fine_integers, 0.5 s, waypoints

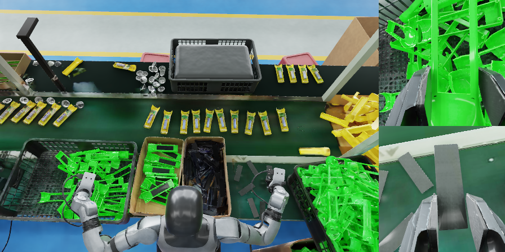R 265 -403 101, 69 -9 -72, -16 -99 -3, 27. L 196 476 155, 67 29 -69, -6 -90 -44, 41. Camera -97 0 1197, 51 1 -86, 3 -100 1
26465,-40317,10114,28700,-2452,11688,2740,19577,47564,15458,-25504,3076,-9526,4145

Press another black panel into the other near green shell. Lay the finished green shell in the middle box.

28780,-32705,16206,30998,2389,11882,0,28069,37794,21538,-16478,6099,-10775,0
